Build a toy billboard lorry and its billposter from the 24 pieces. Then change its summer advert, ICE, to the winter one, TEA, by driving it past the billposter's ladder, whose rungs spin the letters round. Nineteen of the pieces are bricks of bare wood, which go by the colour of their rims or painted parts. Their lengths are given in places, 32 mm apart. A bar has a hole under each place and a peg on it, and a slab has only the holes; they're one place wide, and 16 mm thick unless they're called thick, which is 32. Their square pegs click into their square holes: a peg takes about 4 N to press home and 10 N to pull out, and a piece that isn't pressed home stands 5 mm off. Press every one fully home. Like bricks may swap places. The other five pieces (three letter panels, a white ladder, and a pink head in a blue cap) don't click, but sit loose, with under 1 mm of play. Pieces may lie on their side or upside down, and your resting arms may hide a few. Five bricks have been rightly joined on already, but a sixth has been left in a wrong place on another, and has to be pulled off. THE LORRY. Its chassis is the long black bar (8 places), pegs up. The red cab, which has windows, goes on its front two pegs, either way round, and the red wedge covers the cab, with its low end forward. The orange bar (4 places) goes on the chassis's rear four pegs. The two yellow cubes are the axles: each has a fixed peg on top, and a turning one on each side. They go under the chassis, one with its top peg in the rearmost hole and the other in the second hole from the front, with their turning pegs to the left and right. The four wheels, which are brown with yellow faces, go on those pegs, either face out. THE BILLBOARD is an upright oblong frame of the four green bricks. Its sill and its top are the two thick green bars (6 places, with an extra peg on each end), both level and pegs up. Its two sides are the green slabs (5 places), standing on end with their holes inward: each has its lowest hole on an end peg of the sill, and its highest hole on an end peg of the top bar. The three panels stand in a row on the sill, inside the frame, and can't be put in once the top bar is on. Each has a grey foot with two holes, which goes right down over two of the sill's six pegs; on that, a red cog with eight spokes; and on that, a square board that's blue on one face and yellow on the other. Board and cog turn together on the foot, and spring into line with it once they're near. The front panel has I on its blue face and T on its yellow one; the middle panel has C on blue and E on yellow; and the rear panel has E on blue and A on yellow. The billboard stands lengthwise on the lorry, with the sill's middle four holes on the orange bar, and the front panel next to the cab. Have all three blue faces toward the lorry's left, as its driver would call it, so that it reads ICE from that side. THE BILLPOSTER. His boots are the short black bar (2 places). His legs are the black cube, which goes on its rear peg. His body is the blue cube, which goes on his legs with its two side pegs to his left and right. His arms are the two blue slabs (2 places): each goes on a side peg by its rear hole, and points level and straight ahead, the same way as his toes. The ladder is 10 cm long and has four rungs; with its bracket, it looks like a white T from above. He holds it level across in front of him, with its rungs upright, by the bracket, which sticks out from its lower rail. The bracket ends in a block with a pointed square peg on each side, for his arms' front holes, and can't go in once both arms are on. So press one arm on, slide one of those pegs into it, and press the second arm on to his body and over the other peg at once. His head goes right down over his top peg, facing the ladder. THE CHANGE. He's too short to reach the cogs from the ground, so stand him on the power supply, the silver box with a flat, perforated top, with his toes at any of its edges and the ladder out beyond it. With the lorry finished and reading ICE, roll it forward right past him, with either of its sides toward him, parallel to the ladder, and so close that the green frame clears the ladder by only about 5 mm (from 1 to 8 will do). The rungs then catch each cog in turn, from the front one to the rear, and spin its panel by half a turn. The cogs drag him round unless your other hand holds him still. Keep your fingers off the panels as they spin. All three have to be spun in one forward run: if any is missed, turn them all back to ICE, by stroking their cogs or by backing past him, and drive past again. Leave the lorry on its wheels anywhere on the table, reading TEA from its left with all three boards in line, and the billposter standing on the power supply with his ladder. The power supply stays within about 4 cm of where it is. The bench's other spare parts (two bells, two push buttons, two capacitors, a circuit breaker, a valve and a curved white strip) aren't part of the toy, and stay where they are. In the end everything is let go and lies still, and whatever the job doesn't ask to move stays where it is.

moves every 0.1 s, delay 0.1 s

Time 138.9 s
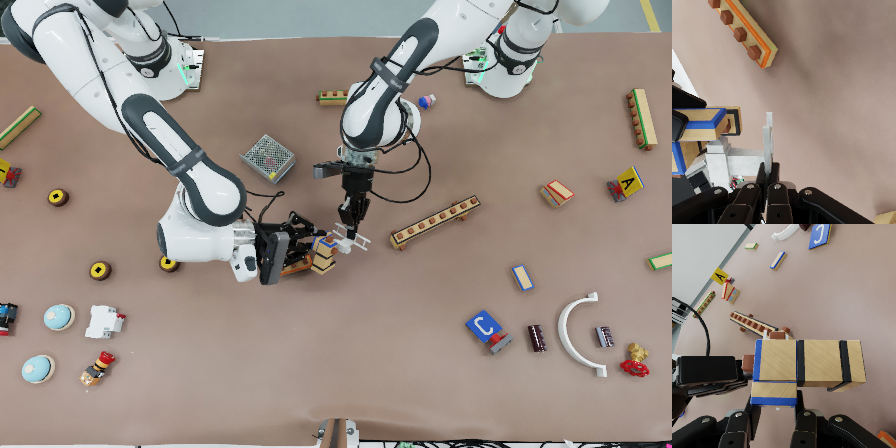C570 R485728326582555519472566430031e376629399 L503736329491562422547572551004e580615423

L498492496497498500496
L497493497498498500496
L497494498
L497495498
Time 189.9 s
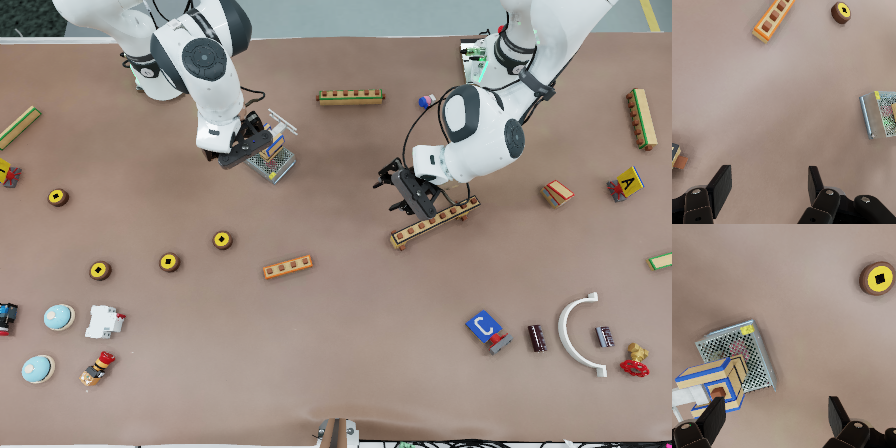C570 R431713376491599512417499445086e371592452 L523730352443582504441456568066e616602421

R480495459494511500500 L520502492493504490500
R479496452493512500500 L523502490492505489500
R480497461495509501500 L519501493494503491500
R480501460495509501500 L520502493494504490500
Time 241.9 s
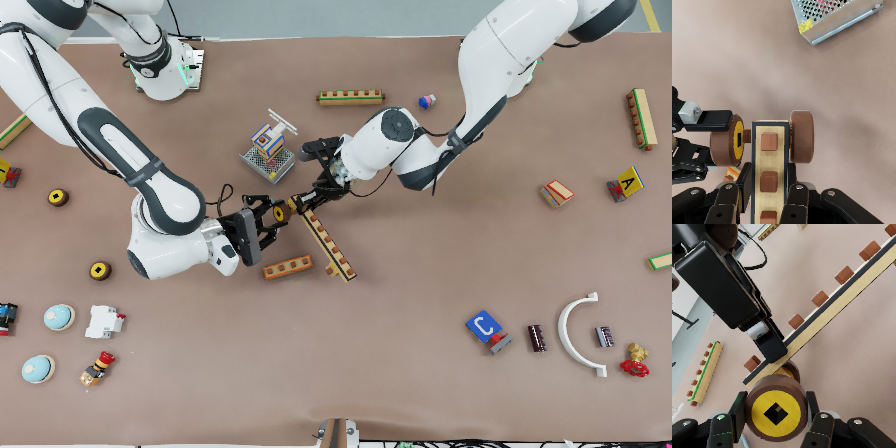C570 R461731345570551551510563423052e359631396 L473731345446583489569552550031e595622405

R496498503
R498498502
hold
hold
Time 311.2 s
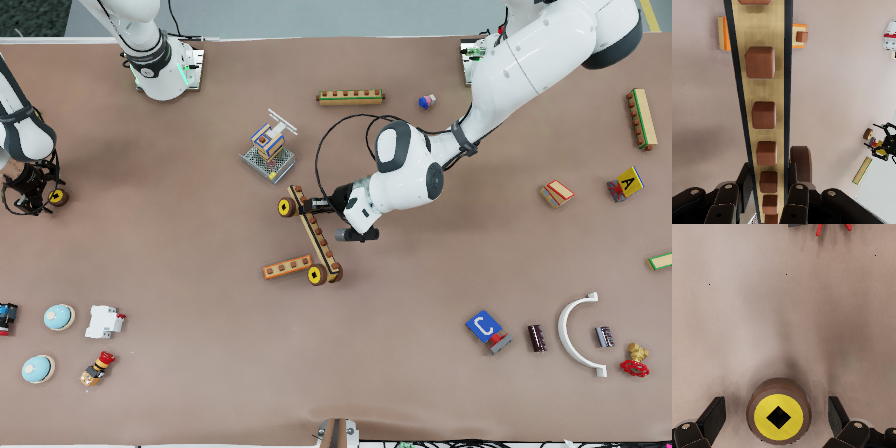C570 R293759367500600500518500598086e337604427 L473732346424565510435429473031e603629397

R503499503500499499460
R503500503500500499460
R502500503501500500460
R501500502500500500460
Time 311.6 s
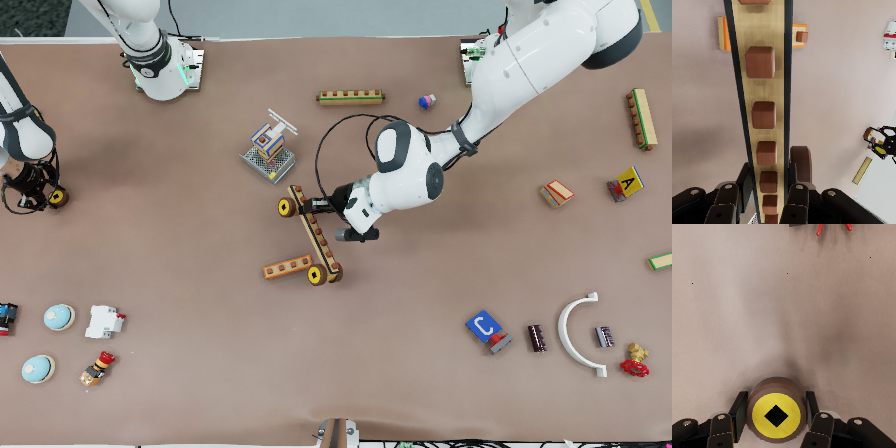C570 R294759368500600500517500598052e337603427 L473732346424565510435429473031e603629397

R500500501500500500460
R500500501500500500460
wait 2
R500489500 L503492501506494499490
R500478499 L505483502511489499490
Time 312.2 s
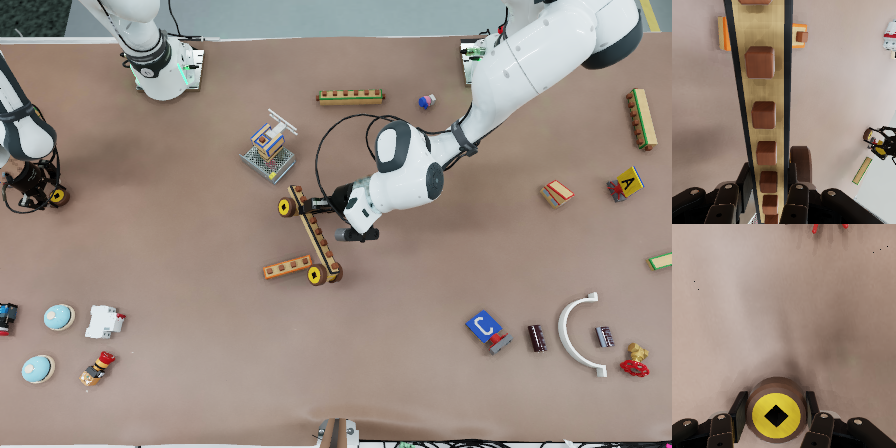C570 R294759368500600500517500598052e337602429 L473732346424565510436429472031e603628397

R514473499500499499490 L507475502516485498490
R528471498500498498490 L509467503518483498490
R528478499501498498490 L510471506514487498490
R536484499501497497490 L512473509514489498490
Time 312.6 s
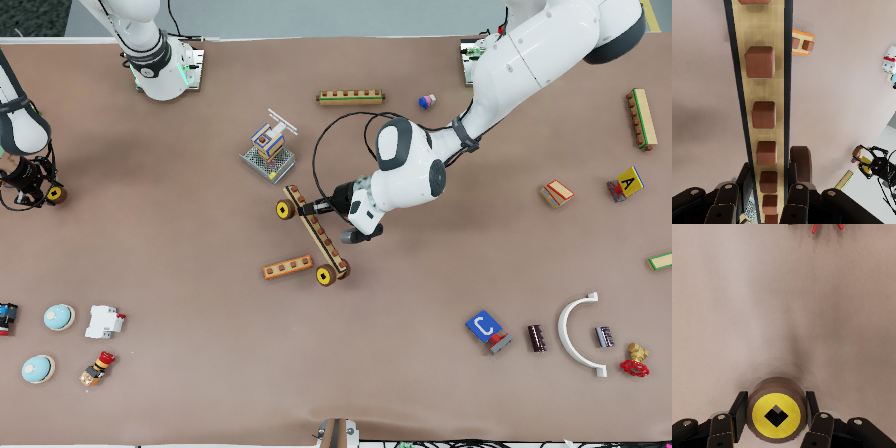C570 R299751367503600500515500599052e340600433 L473726344423564507441435452031e603626399

R541488498500498497490 L514475511515489498490
R541491496500498497490 L514478511515489498490
R546492495500498496490 L516479510515489498490
R548491495500498496490 L516479509515488497490
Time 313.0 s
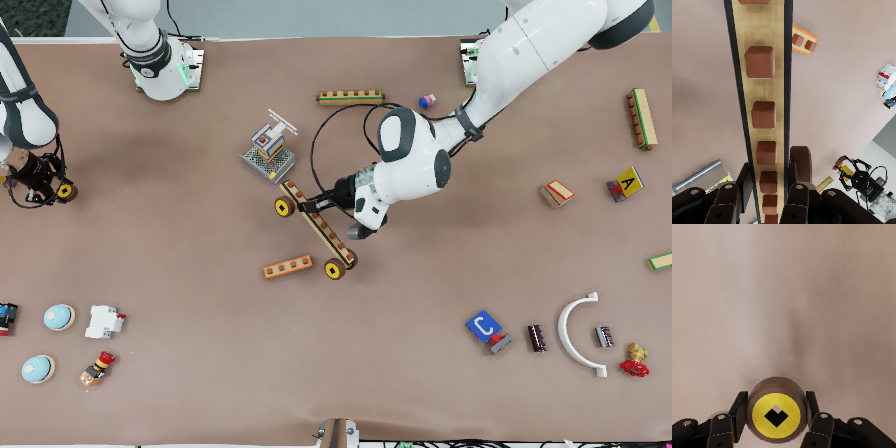C570 R308749367505600500511499599052e344597437 L474721345423563507447441439031e603622402

R546491495500499496490 L516480509515489497490
R547490495500499496490 L516480509515488498490
R548490495500499495490 L516481509516488498490
R546490495500499496490 L516483509515489498490
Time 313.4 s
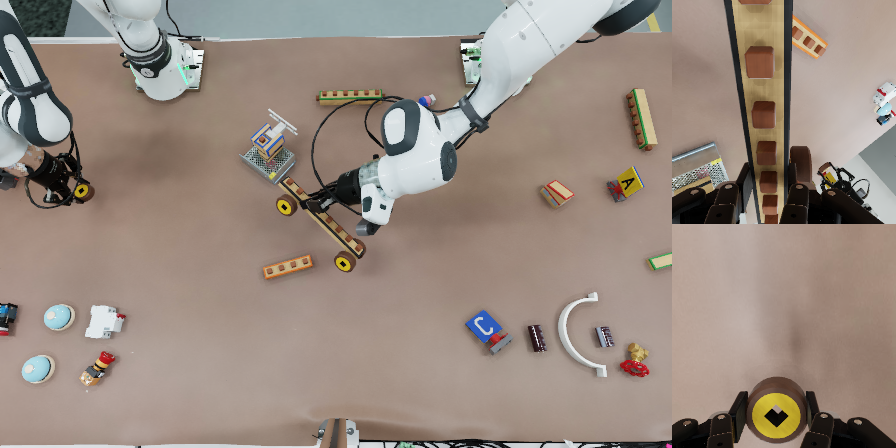C570 R323746366511599501507498600052e348595439 L476716345423563505456452424031e604617406

R547490494499498496490 L516484509516488498490
R548490494499498496490 L516485509516488498490
R546490495499498496490 L515486509515488498490
R548490495499498495490 L515487509515488499490
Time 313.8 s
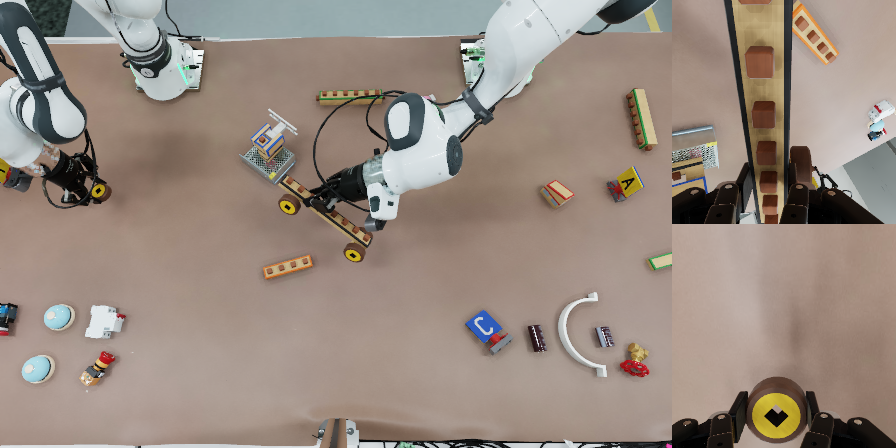C570 R337744365515599501503499600052e352594442 L478713346423563505465464414031e604614409

R548489495499498495490 L515488509516488499490
R546490495499498495490 L515489509515488499490
R547490494499497495490 L516491508516488499490
R548490494499497495490 L516492508516488499490
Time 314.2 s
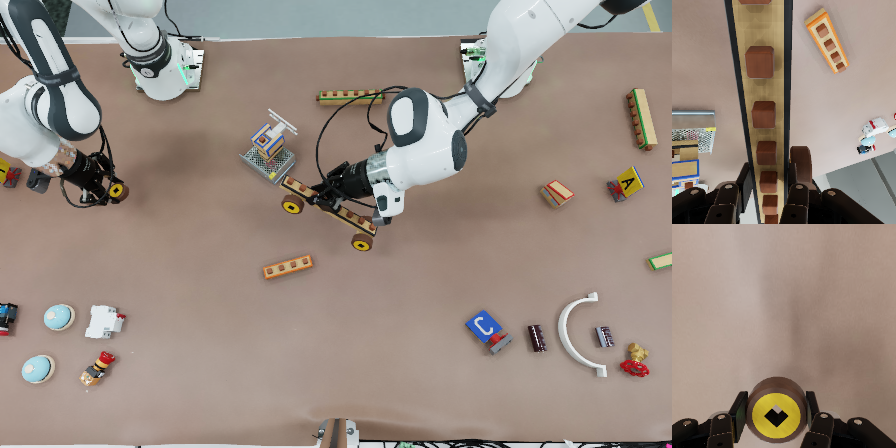C570 R349742364519598501501499600052e355593444 L479711347422563504475475407031e604612411

R546490494499497496490 L515492508515488499490
R548490494499497496490 L515492508516488499490
R549489494499497495490 L514492508516488499490
R547490494499498495490 L514493508515488499490
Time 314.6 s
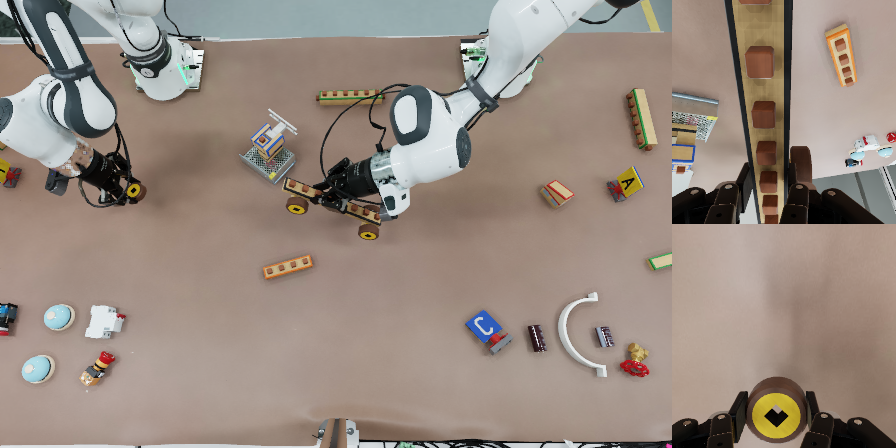C570 R362740363523597501497500600052e358593445 L481711347422563503486488402031e605611412

R548489494499498495490 L514493508516488500490
R549489493499497495490 L514493508516487500490
R548489492499497495490 L514493508515488500490
R550488491499497494490 L514492508516488500490
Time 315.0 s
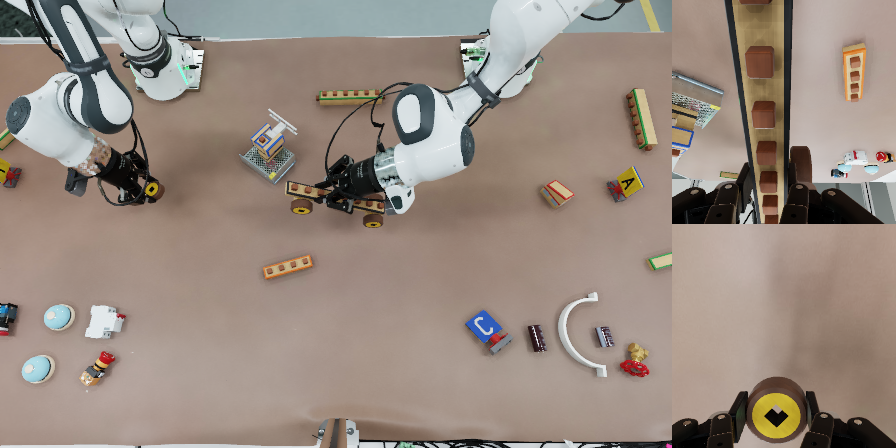C570 R375738363528596501493501600052e360592447 L482711348422563502499502400031e605610413

R551488489499498494490 L514492507516488500490
R549488488499498494490 L514492507516488500490
R551488488499498494490 L514492507516488500490
R552488488499498494490 L514492508516487500490
